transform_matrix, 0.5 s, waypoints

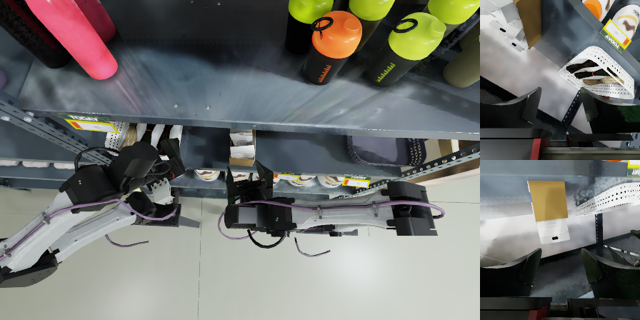R 136 -13 155, 74 33 -59, -29 94 16, 87. L 173 218 193, 55 -31 -77, -28 80 -53, 87. Camera -59 -11 831, 31 1 -95, 5 -100 0
right matrix: -0.605 -0.289 0.742 0.136 -0.051 0.944 0.326 -0.013 -0.795 0.159 -0.585 0.155; gripper: 0.087
left matrix: -0.784 -0.285 0.552 0.173 -0.512 0.799 -0.315 0.218 -0.351 -0.529 -0.772 0.193; gripper: 0.087

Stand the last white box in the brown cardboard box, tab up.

right matrix: -0.608 -0.293 0.738 0.135 -0.047 0.941 0.335 -0.010 -0.792 0.169 -0.586 0.157
left matrix: -0.783 -0.285 0.553 0.173 -0.512 0.799 -0.314 0.218 -0.352 -0.529 -0.772 0.193
